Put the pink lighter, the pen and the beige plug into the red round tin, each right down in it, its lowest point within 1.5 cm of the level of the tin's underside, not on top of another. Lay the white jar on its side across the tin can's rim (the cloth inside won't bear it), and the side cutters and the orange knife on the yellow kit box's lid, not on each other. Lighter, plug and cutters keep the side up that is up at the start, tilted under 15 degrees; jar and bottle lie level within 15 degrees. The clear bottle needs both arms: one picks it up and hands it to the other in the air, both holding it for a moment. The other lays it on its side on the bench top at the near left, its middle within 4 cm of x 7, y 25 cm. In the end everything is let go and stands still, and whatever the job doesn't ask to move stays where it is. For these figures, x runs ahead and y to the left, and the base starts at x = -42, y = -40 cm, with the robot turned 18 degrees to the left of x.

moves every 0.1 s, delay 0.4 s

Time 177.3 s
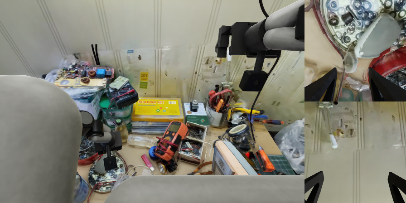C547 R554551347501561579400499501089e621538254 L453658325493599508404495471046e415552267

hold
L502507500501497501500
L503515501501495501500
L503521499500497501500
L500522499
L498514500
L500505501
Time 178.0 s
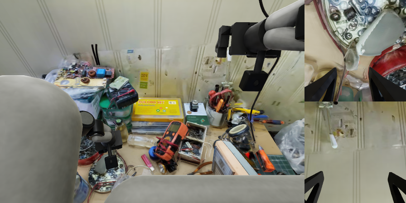C547 R554551347501561579400499501089e621538254 L454660327493599511406497467046e415554267

L501500501500500499460
L499500500500500500460
L499501499500500500468
L499501499499500500475
L500501499500500500475
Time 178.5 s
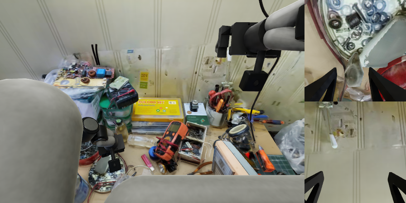C547 R554551347501561579400499501089e621538254 L454666326491599510406495467033e417558268

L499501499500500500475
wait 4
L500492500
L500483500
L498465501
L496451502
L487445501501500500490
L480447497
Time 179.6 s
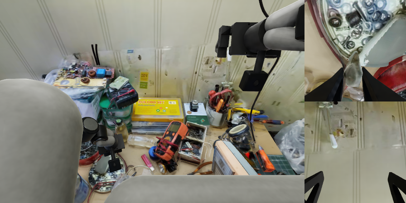C547 R554551347501561579400499501089e621538254 L454665326492599510406496467026e416557268

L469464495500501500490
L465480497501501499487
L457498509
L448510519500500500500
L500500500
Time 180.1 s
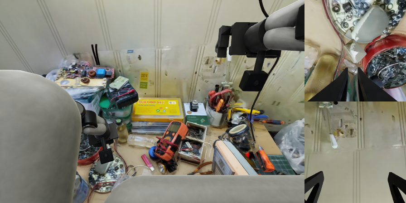C547 R554551347501561579400499501089e621538254 L449642326494599511405498468000e412541264

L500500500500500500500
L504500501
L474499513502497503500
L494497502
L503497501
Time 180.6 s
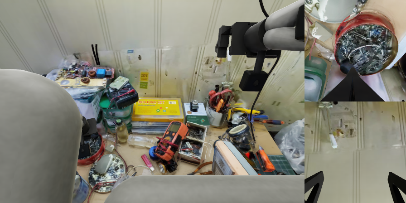C547 R554551347501561579400499501089e621538254 L437642328495599512405499468000e411537262

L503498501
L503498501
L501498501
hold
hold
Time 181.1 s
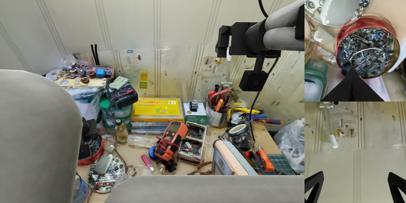C547 R554551347501561579400499501089e621538254 L432643329494599511406498466000e411537262

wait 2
L503503501500496499540
L507507501500491498540
L511511499499483495537
L514513498498476493517
L516515495497470492505
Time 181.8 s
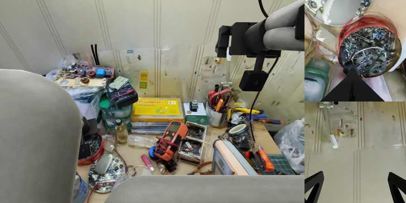C547 R554551347501561579400499501089e621538254 L433642330495599512406499465008e411538262

L517514495497467491500
L517515498497466490500
L515516501497466490500
L512520502498470491500
L510522502499474491500
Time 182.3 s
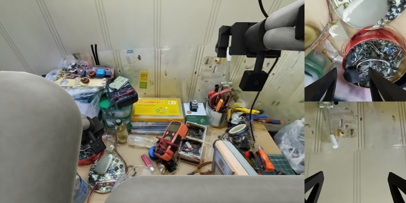C547 R554551347501561579400499501089e621538254 L438646331500599512427508432045e411540262

L507522502499481493500
L503519503500487496500
L501511503500494499500
L502504501
hold
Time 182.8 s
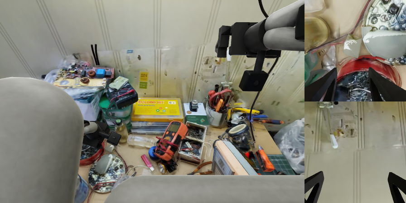C547 R554551347501561579400499501089e621538254 L445655332511599511475513404045e412547263

L498501501
L498501501
hold
hold
hold
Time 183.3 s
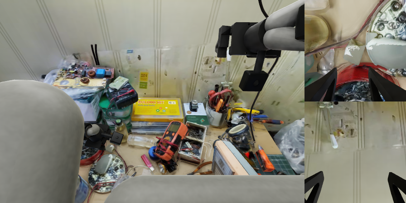C547 R554551347501561579400499501089e621538254 L446657332511599511480514403045e413550264

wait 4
L501503498500502499500
L502506498500504499500
L503515499500503500500
L504522501
L505521501
L505517501
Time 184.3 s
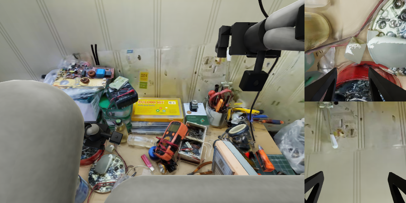C547 R554551347501561579400499501089e621538254 L445658333511599511479514403045e413551264

L504508503
L503503502
L502500501
hold
hold
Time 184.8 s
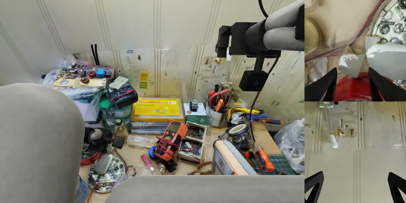C547 R554551347501561579400499501089e621538254 L446666332511599510478512403045e415557265

hold
hold
hold
hold
L500500500500501500460
L500500500500500500460
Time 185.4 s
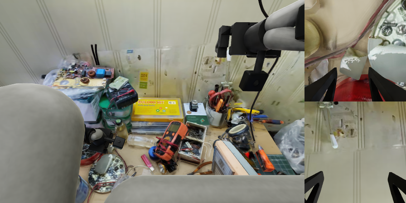C547 R554551347501561579400499501089e621538254 L446667333511599511478513403045e415558265

L500501500500500500468
L500503498499500500478
L500503497499500500479
L500503498499499500480
L500503498499499500480
L500503498
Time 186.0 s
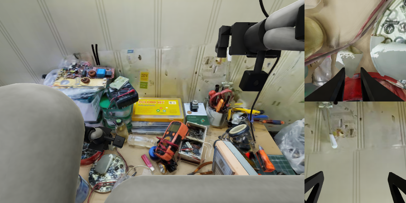C547 R554551347501561579400499501089e621538254 L446666334512599512477514404022e415557266

L500503498
L500503498
L500503498
L500503498
L499503498
L499503498
L500503498
L500500498499500500514
L501496498
L502494496498499499523
L502493494498499499513
L502494495499499500507
L500496498
L498498499
L498499500
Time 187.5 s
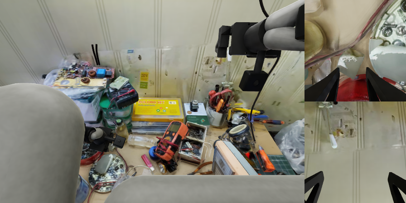C547 R554551347501561579400499501089e621538254 L448665333514598511477514404043e415557265

L498499500
L498499500
L498499500
hold
hold
hold
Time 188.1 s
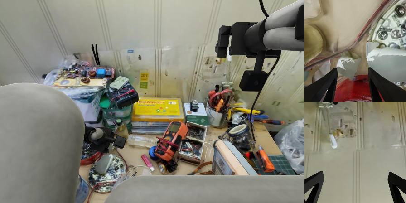C547 R554551347501561579400499501089e621538254 L448664332513599511477514404044e414556265

L500499500501505502500
L500499501503509505500
L501499503506514508500
L504499503507516509500
L505504504506514507500
L504507505505511505500
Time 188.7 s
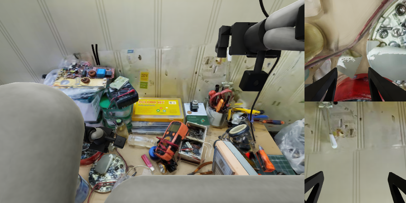C547 R554551347501561579400499501089e621538254 L448664333510599512473515405044e414556265

L504511505503507502500
L504515502501503500500
L503511502
L504507501
L503502502
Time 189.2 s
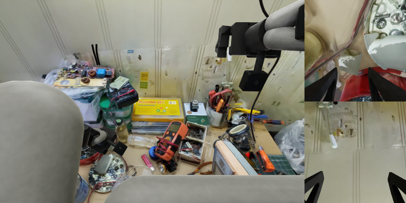C547 R554551347501561579400499501089e621538254 L448665334501598519453518414044e415556266

L502501502
L502501502
L502501502
L502501501
hold
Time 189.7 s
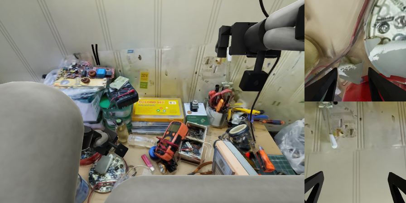C547 R554551347501561579400499501089e621538254 L448668334501598519453517414044e416559266

hold
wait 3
L499500500500500500460
L500500501501500500460
L500500501501500500465
L500500500500500500465
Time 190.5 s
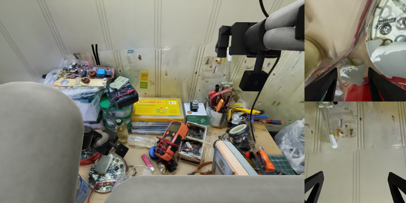C547 R554551347501561579400499501089e621538254 L449668334502598519452518414044e416559266

L499500500500500500465
hold
L498497496
L497495491
L497489488
L497484486
L496474488
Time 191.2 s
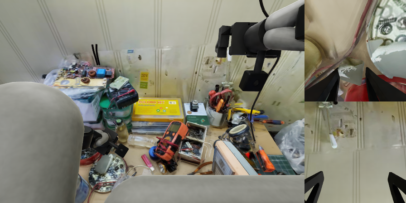C547 R554551347501561579400499501089e621538254 L449668334502598520452519414037e416558266

L495465492500500501490
L491453486500503501490
L487445477500506501490
L480444466499509501490
L476445461500511501490
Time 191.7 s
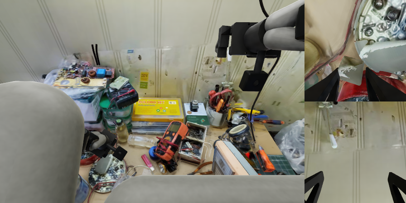C547 R554551347501561579400499501089e621538254 L449661329503598520450519415037e413550262

L473450455500513501490
L471455452500515502490
L468463448500516502490
L468469444501517501490
L467480440500518501490
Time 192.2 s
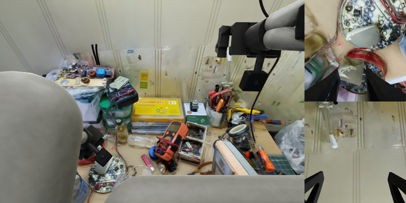C547 R554551347501561579400499501089e621538254 L443633312508598519436519426037e412522249

L467489439500519501490
L468505441500519501490
L467518441499518501490e503501494
L472534447499518501490e491516506
L478545457500518501490
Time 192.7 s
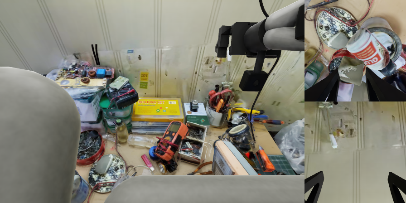C547 R554551347501561579400499501089e621538254 L430621288513598517416520449037e420502235

L488555475502517499490
L495563475499515498490
L499563482499512498490
L504559491500509498490
L506548496500504498490
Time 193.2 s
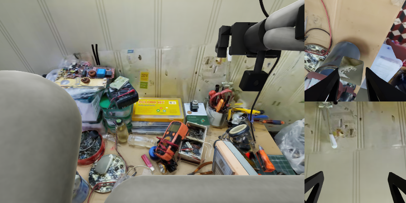C547 R554551347501561579400499502089e621538254 L415635262515598513404517479037e419506236

L504538501
L502526501
L501518500
L501509501
L499503503
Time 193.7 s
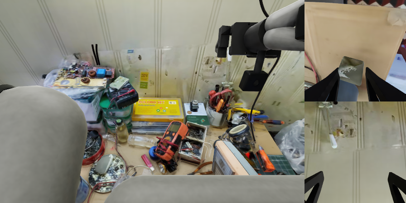C547 R554551347501561579400499502089e621538254 L414663256519598509402520495037e411530247

L498501502501499501517
L498501502501499501517
L498500502501499501516
L498500502
hold
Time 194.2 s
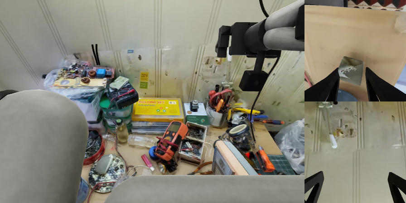C547 R554551347501561579400499501089e621538254 L415667255520598508402520495037e410536249

hold
hold
hold
hold
hold
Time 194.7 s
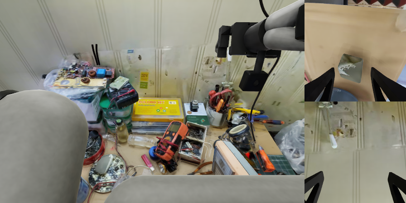C547 R554551347501561579400499501089e621538254 L414667256519598510402520494052e410534249

hold
L498491499
L496481498
L495477497500499500511
L496479497500498501511
L502487496500490503506
L506494496501482505500
L507499497503472509500
L507500499504467511500
L509500497504464511500
L508501495504464512500
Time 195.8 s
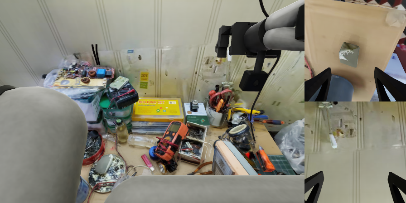C547 R554551347501561579400499501089e621538254 L413660255512598513403515480062e411528246

L508501495504463512500
L510501496504463511500
L515502497505464510500
L515503496505464511500
L515504495504467510500
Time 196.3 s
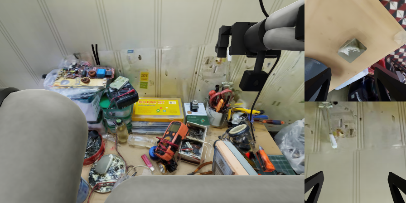C547 R554551347501561579400499501089e621538254 L413659256481596520428500431062e411528245

L517505499504470508500
L513505501503479505500
L510507500503488502500
L505504500502495501500
L504502500
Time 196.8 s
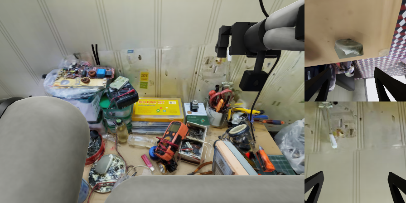C547 R554551347501561579400499501089e621538254 L415659253448585503490497401062e410541248

L505501502
L504501502
L504501502
L504501502
L504501503
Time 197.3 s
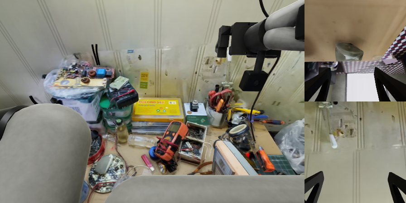C547 R554551347501561579400499501089e621538254 L417660253445584498502499400062e411548248

L503500502
hold
hold
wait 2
L500505502
L502511505500500501500
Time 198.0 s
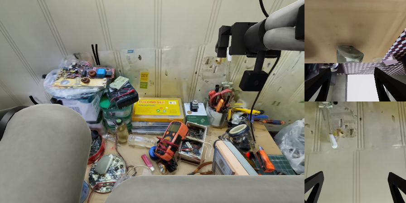C547 R554551347501561579400499501089e621538254 L418661253446584499501499400062e411550248

L498518503
L490521502
L488518498
L493515495
L498509497
L499505499
L501503499499500500460
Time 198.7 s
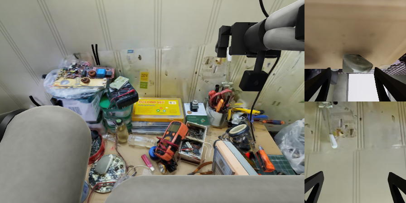C547 R554551347501561579400499501089e621538254 L415667255445583500501500400062e411554249

L500503500500500500460
L500502500500500500460
L500502499499500499460
L500501499499500500460
L500501499500500500460
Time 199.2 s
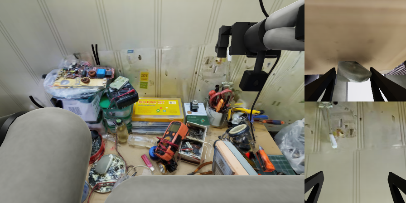C547 R554551347501561579400499501089e621538254 L415669255445583500501500400046e411555249

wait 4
L499493499
L500485500
L501484501501500494490
L500487502501499488490
L499489503503498478490
L501489504505498471490
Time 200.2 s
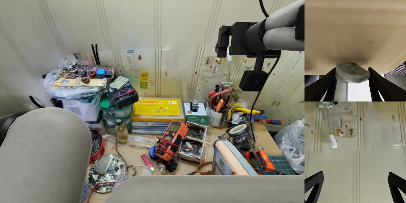C547 R554551347501561579400499501089e621538254 L416668254446584499501499400044e411552248

L500489504506497467490
L501492503505497466490
L498494502505498466490
L504496503506498464490
L506500501505497463490
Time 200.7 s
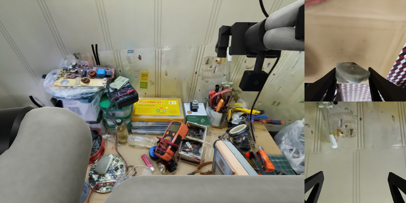C547 R554551347501561579400499501089e621538254 L421665255482598502503503400044e409537248

L510503498504497462490
L515506499504497464490
L514509498503497468490
L512510496502498477490
L511510494501500484490
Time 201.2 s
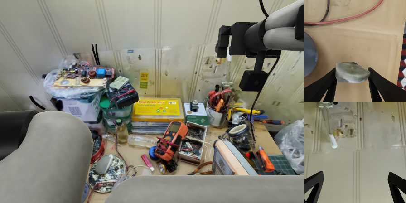C547 R554551347501561579400499501089e621538254 L422662257550585513512508401044e409539248

L509505493499501491490
L504504497499500497490
L502500498
L501499498
L501499498
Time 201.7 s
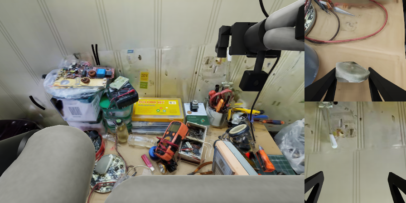C547 R554551347501561579400499501089e621538254 L425665258576562520518509402044e411562246

L501499498
L501500498
hold
hold
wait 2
L500502500
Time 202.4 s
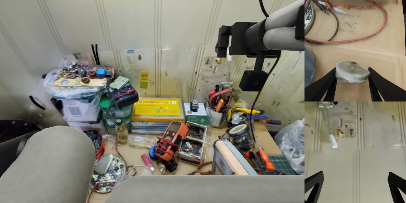C547 R554551347501561579400499501089e621538254 L426665258577561520519508402044e412564246

L500504500
L500505500
L500506501
L501506502
L500505501
L500505501
L500500500
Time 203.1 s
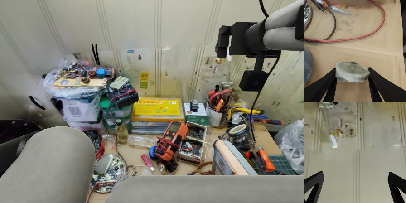C547 R554551347501561579400499501089e621538254 L426666257577561519518507402044e412565246

L500500500
L498501500
L498502501
L498502501500500501518
L498502502500500501518
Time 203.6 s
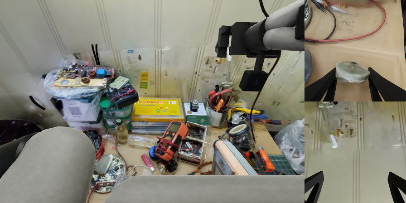C547 R554551347501561579400499501089e621538254 L426667257578560519518507402044e412567246

L498501502500500501516
L498501502
L498501501
L500501501
hold
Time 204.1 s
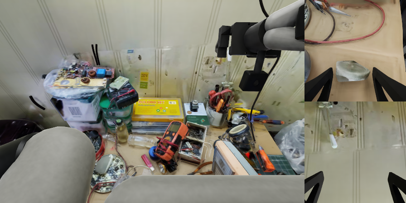C547 R554551347501561579400499501089e621538254 L427667257578560518518507402058e412567246

hold
hold
hold
hold
L493494498
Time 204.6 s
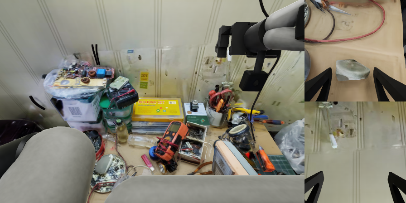C547 R554551347501561579400499501089e621538254 L426667257577561519518507402059e412566246

L486489496
L481485496501500500487
L479484496501501500487
L488487495503507504493
L496491493504513508500
L502492499509521513500
L501492500511527518500
L503492501513530519500
L501493503514530520500
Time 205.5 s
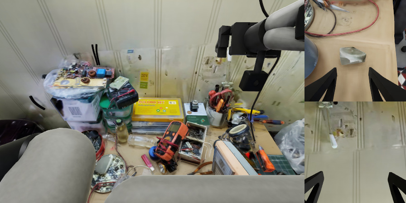C547 R554551347501561579400499501089e621538254 L420661255575564514509511401046e410560247

L502494503514531520500
L503495503513531520500
L502496503513531521500
L503496502513531520500
L504496501512531520500
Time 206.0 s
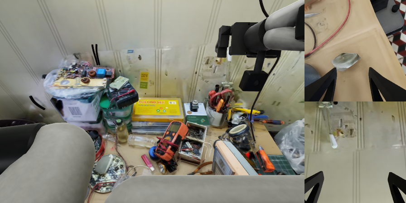C547 R554551347501561579400499501089e621538254 L422660254556583498460525412046e408541250

L503496502512531521500
L504496502512528519500
L505496502510525516500
L502499501507518512500
L502502501505512508500
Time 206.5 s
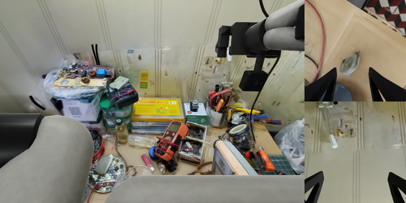C547 R554551347501561579400499501089e621538254 L425659255517599499410515459046e410527250

L500503497501506504500
L503502497
L502501498
hold
hold
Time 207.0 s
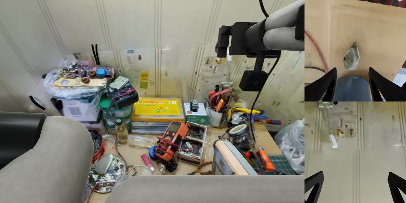C547 R554551347501561579400499501089e621538254 L425658257499600509401501486046e411524249

hold
L502504498500503500500
L502507498500506500500
L501515499500504500500
L501521501
L499520500
L501516499
L499510499
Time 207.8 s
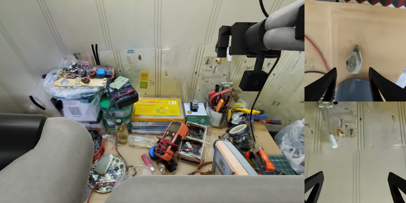C547 R554551347501561579400499501089e621538254 L427661256500600510400501491046e410526249

L499505499
L499502499499501500460
L498501499499501500460
L498501500499500500468
L499500499499500500475
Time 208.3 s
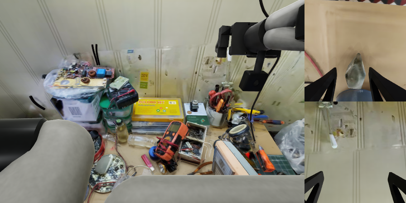C547 R554551347501561579400499501089e621538254 L427667257500600510400501492046e409532249

L499499500500500500476
L499499499500500500476
hold
hold
hold
